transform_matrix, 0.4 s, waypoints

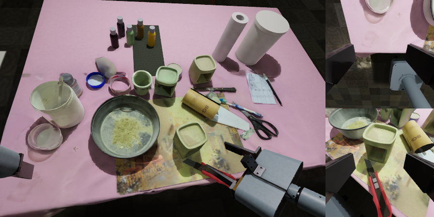R 459 -98 121, 59 47 -65, 62 -78 -1, 88. L 459 421 194, 1 3 -100, 2 -100 -3, 87. Camera 381 139 615, 44 -15 -88, -12 -99 11
right matrix: 0.516 0.620 0.591 0.459 0.402 -0.784 0.472 -0.098 0.757 -0.006 -0.654 0.121; gripper: 0.088
left matrix: 1.000 0.017 0.014 0.459 0.017 -0.999 0.031 0.421 0.015 -0.030 -0.999 0.194; gripper: 0.087

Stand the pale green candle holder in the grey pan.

right matrix: 0.599 0.403 0.692 0.460 0.269 -0.915 0.300 -0.095 0.754 0.007 -0.657 0.079
left matrix: 1.000 0.016 0.015 0.459 0.016 -0.999 0.029 0.421 0.015 -0.029 -0.999 0.194
